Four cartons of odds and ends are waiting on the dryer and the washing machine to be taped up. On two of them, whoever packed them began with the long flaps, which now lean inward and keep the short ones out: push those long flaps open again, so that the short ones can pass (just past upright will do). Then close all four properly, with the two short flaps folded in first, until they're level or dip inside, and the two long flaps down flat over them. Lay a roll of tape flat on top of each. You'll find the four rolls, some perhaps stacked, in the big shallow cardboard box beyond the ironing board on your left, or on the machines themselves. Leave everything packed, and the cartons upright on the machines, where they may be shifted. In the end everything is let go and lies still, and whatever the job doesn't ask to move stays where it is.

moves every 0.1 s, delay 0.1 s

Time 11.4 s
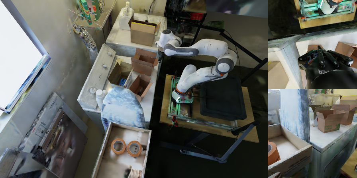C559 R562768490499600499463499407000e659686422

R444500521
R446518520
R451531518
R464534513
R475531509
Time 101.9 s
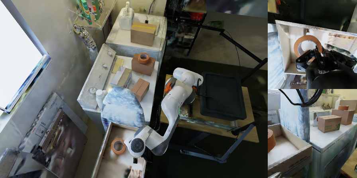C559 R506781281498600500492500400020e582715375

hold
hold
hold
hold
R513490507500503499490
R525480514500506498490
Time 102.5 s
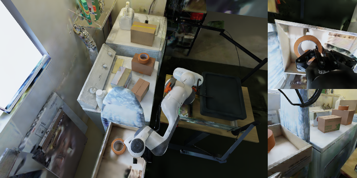C559 R505781281497600500492500400020e583713376

R545470525500511497490
R563462535499515497490
R579462545499518497490
R588465553498520497490
R591475563497518498490
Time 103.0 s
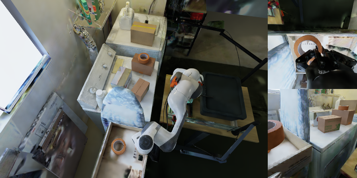C559 R521768287498600502473501404020e592700385

R591484571497516499490
R583495584497511500490
R576504594497506501490
R563509601496500502490
R553510604495496502490
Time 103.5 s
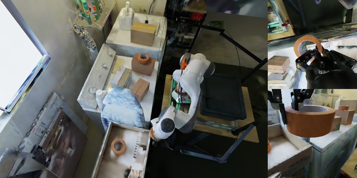C559 R542761308496600504458502409020e605681408

R544510605494493502490
R538509604493491503490
R527508602493489503490
R518508600493487503490
R506508596493485502490
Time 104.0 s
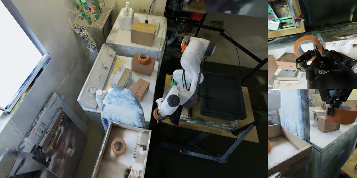C559 R550763344492600505462502407020e612675444

R495509593494484501490
R484510588494484500490
R477511584496485499490
R470511578497486498490
R465512573498487497490
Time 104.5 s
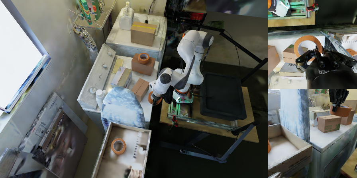C559 R538765382491600501474499403020e620682471

R459511568498488496490
R455511565499489496490
R455512560499490496490
R454514555500490497490
R466523538501491498490
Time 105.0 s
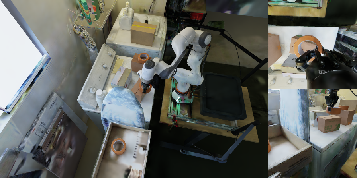C559 R522769407496600499481499402020e621685477

R476531522501492499490
R487530504501493500490
R493526494500493501490
R497519489500494502490
R499515487499494502490
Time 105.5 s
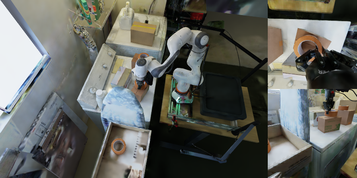C559 R515777418500600502483502402020e617684474

R500511487498494502490
R501508488497494502490
R501507488497494502490
R501506488496494503490
R501505488496494503490
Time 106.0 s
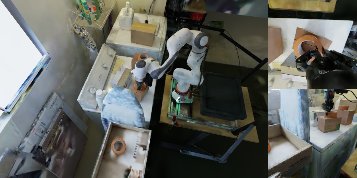C559 R514779418500600503483503401020e616683472

R502505488497494502490
R503505489497495502490
R504505490497497501490
R504504492
R505504494
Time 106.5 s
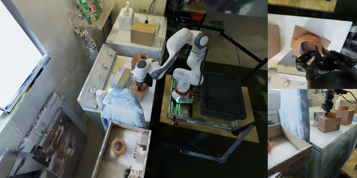C559 R513779416498600501488501401020e616683472

R505504496
R504504497
R503504497
R503504497
R503504497
R503504497
R503504497
R503504497
R503504497
R503504498
R503504498
R503503498500501499526
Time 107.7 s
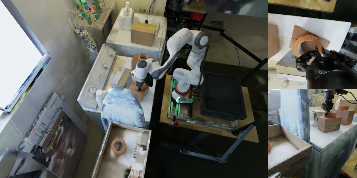C559 R514779416497600500489500401020e616683473

R503502498500501499526
R503502498500501499526
R502499500500501499519
R500480502500502500510
R500462503
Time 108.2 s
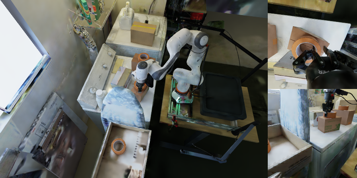C559 R515781414497600500490499400046e617684474

R500453495500500501506
R502449488501498501506
R510461467502492504505
R518474448503486506500
R535486437504481508500
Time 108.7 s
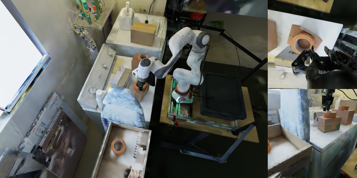C559 R514769407491600498497497400052e618685476

R548493434505479509500
R556495437504482510500
R560494441503486511500
R557492441502493510500
R553492438502498509500
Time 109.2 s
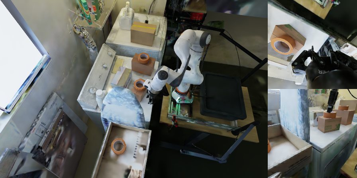C559 R536767377479598497525503403052e618684474

R542492432501506507500
R533493425501513506500
R518495418500523503500
R505496411499531501500
R487496411498538499500
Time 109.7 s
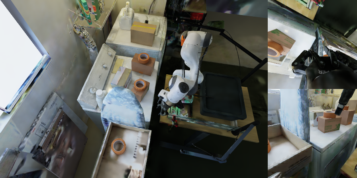C559 R551763351470595496513500401052e615680462

R474498412498543497500
R464498417497546496500
R460498422497547496500
R450501431499545497500
R442503439501542498500
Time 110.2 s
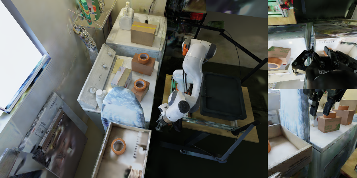C559 R543761326471596500469491406052e611675433

R428510451505532501500
R418517460509524504500
R413525469513515507500
R412531473516509508500
R414535475519505509500
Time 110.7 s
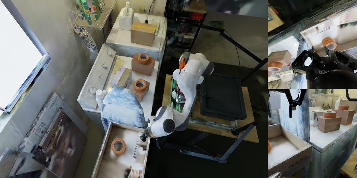C559 R513765310465593513441489420052e601685401

R415535476521501511500
R427532479519499509500
R439528482517498508500
R461519488513499504500
R478510494509500501500
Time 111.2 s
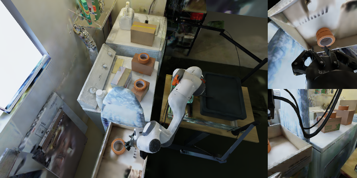C559 R487775304452584527444495417052e592701381

R491504498506501499500
R498501501505502498500
R500502504504502497500
R501504505504502497500
R500506503504502497500
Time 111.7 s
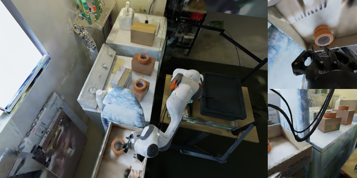C559 R485775303452582530444497417052e590706377

R501506501502501498500
R501504498
R502502498
R503500499
R503498500
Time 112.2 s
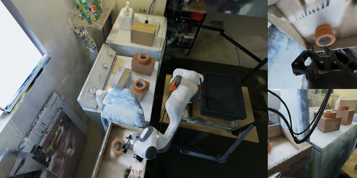C559 R484777303452582533443500418052e589709376

R503499500
R503499501
R502500501
R502499502
R502499502
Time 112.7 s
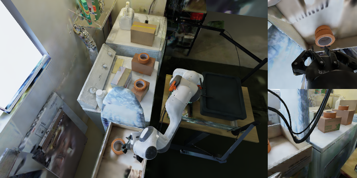C559 R485777303453582532443500418052e588709376

R500513503
R498526504
R493540508
R486550509
R482548509
R480544508
R485530504498501502460
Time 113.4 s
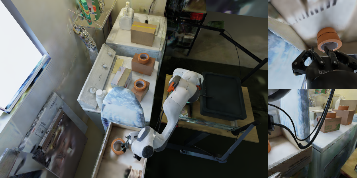C559 R482790307455583534444503417052e587710376

R490519500498501503460
R494511497497501503460
R496507495497501503460
R497506496497501503469
R497507497498501502478
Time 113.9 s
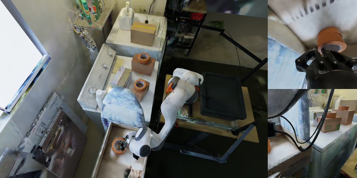C559 R480794308455583534444503417022e585712375

R497491497498501502479
R497475497498501502479
R497458497498501502490
R498443498498501502490
R499451500
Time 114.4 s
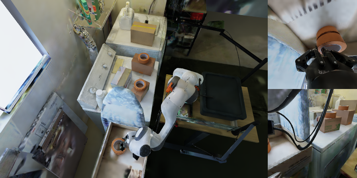C559 R479789307454583532443501418021e585711376

R500465502
R500482502
R500493502
R500496502
R500496501
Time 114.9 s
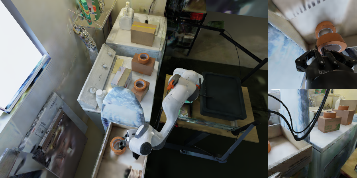C559 R479780307454583531443499418021e586709378

R500496501
R500496500
R499496500
R499497499
hold
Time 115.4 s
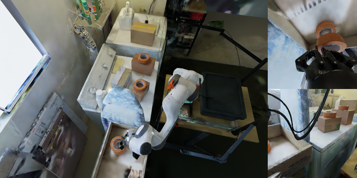C559 R479779308454583532443500418021e586709378

hold
hold
hold
hold
hold
hold
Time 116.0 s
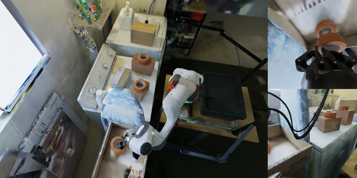C559 R479779307454583532443500418021e587708378

R515495502498501497490
R531487504495501494490
R556477507492502490490
R577467511490503487490
R594462516489503486490
R604462519489502485490
R608468524490500486490
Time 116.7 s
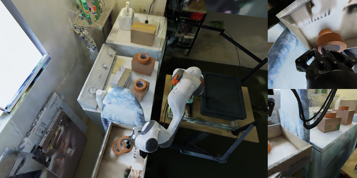C559 R499769307465590526442500419021e594697386

R609474528491498487490
R607481535493494488490
R605485540495490489490
R600489552497487490490
R595491562498484492490
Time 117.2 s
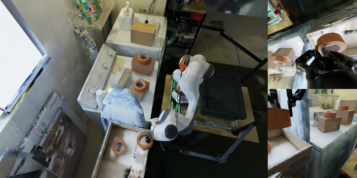C559 R530760313476595519448504415021e604682405

R580494578500482495490
R567496590501481497490
R550498601503482501490
R538499606503484503490
R526500607503485504490
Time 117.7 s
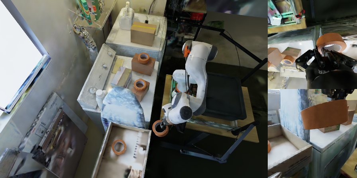C559 R555758341480596519467512406021e613675437

R517499607503487505490
R501499604502490506490
R488498602500493507490
R470499594499498508490
R458499588498502510490
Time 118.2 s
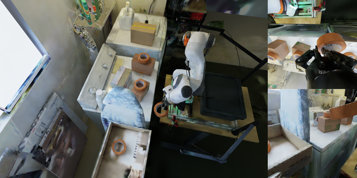C559 R555757373477595523476517405021e620680465

R447500580497505511490
R442500574497506512490
R439500569497507512490
R437500564497506512490
R436500563497506513490
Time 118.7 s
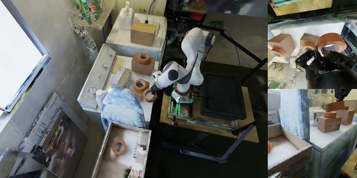C559 R534757404471592525465514407021e629688480

R436500562497505513490
R436501562498505513490
R436502562498505512490
R434501561499504512490
R431500561500504512490
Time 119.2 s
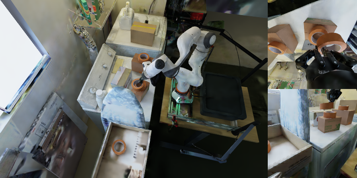C559 R512759430465590526454508411021e632690481

R428498561501504512490
R427497560502504511490
R428499557503504511490
R430502555503503511490
R444512538504502509490
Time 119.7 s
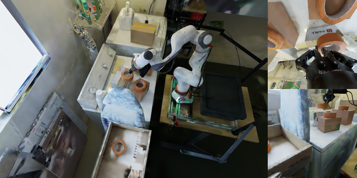C559 R487762459458586528445501416021e626686477

R457520522504500507490
R471519504503498505490
R480515494502498505490
R486507490501498505490
R489505489500498505490
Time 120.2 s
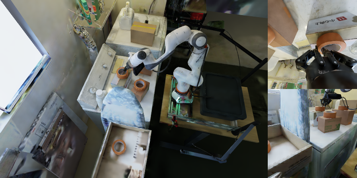C559 R478769467457585531444502417021e618683471

R492505489500498505490
R494504489499498505490
R495504489499499504490
R496504488499499504490
R496504488499499504490
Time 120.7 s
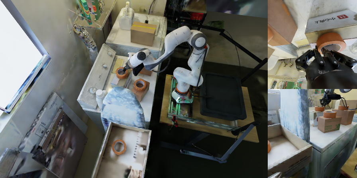C559 R477769467456584532444503417021e617682470

R496504488499499504490
R497505488498498503490
R499505490498498502490
R501505492
R502505493
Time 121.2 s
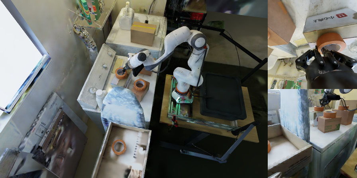C559 R476769466453582532445501417021e616681469

R502505493
R503505494
R503505494
R503505494
R503505494
R503505494
R503505494
R503505494
R503505494
R503504494498500500525
R503504493498500500525
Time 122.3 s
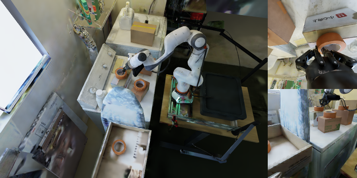C559 R475769466452582532445501417021e616681469

R504503493498499500525
R503500497499500499517
R509482496500500500509
R516465493
R525458479501497498506
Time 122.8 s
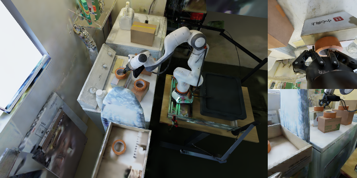C559 R476770462452582530446500416046e617682470

R532456468501494496506
R538467449501487492505
R540477436502480489500
R541485427503476487500
R541489422504474487500
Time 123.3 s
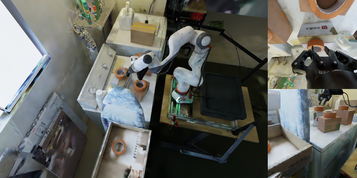C559 R486760440452584525460504409052e622684473

R541491421505472487500
R541491421506471487500
R542491424507471488500
R544492425507470489500
R552492431507471489500
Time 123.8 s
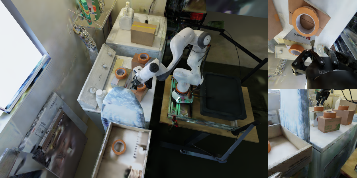C559 R498760407456589513494512401052e619684474

R559494437508472490500
R569494446508475490500
R577493453507477491500
R581493458505481492500
R583492460504484492500
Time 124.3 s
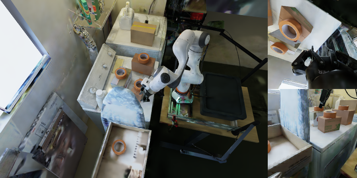C559 R518761383460591508522518404052e615683473

R578493456502492493500
R572493451500500493500
R556494440497512495500
R541495431496522495500
R520495422495532496500
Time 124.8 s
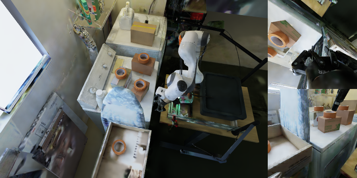C559 R546761360467594502525511404052e613681466

R504495413494538496500
R489496411494541496500
R480497411494543496500
R468498414494543497500
R459499417495543497500
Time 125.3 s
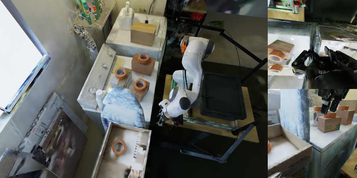C559 R545761332473596506476499403052e610676436

R443505428497537499500
R430511439501531500500
R422520455505521502500
R420526465507513504500
R421532474509505505500
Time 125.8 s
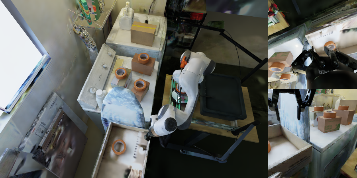C559 R520767312471595513443494418052e604683404

R423536478510499506500
R425540480511494507500
R425542481512491508500
R435537483512490508500
R445531485511491508500
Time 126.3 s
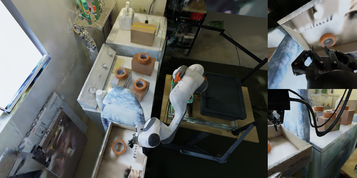C559 R493783308460589523444497417052e595697384

R465517487508493505500
R481505490505495502500
R492496493503496499500
R496491496502496498500
R498491499501497497500
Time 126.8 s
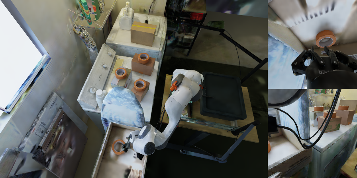C559 R484789304453584526448497415052e591707376

R499493500502497497500
R500496502502498497500
R503499502501499497500
R505501501
R505502500
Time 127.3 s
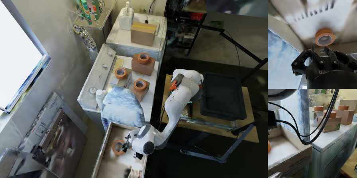C559 R483787305453585526450499413052e590707377

R504502500
R503500500
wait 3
R500514501
R498527502
R493542505
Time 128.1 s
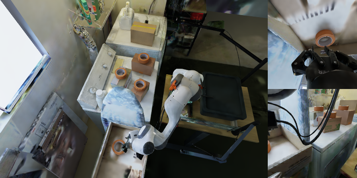C559 R484788305455585527450501413052e589708376

R487554506
R482553506
R481548505
R485533502498501502460
R490520499498501502460
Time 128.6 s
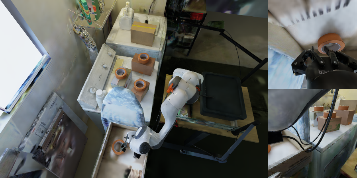C559 R480804309456585528450503413050e587712375

R494510496497501502460
R496506493497500503460
R496505493497500503468
R496505494497500503477
R496490495497501503479
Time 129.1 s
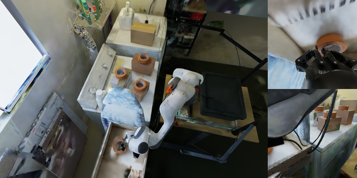C559 R479806309457586528450503413021e586713374

R496474495497501503479
R497452496498501502479
R498432498
R499424502
R500424504
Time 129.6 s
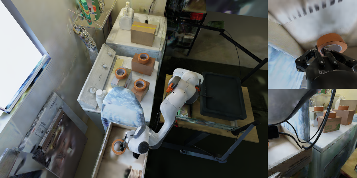C559 R478795307455585526449500414021e586711376

R501447505
R501470505
R500489504
R500498503
R500499503
